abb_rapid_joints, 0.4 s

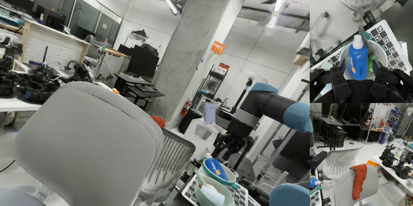R joints -214 -117 145 -118 -90 0, 285 -32 303, 0 1 -100, -57 -82 -1, 53. Camera 305 605 520, 46 -85 -24, -75 -52 41
MoveAbsJ [-214.4,-117.0,144.8,-117.7,-89.8,0.2], vmax, fine, tool0;
g_MoveTo 53.1;

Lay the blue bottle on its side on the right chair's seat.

MoveAbsJ [-214.4,-111.2,149.8,-128.6,-89.8,-0.2], vmax, fine, tool0;
